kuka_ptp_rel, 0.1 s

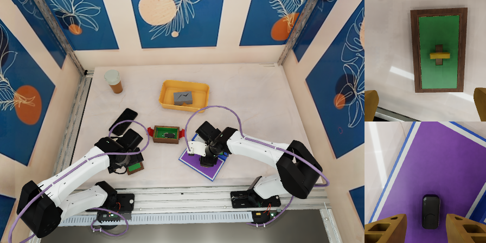R joints 47 79 45 -41 -7 -33, 170 -100 55, 7 27 -96, 98 -18 2, 36. L joints -38 58 39 -63 -13 -59, 151 236 81, 22 10 -97, 37 -93 -1, 91. Camera -172 -12 961, 51 0 -86, -2 -100 -2

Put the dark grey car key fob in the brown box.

R: PTP_REL {A1 0.00, A2 0.13, A3 0.11, A4 -0.02, A5 -0.05, A6 0.01}
R: GRIP(37.5)
L: GRIP(91.3)
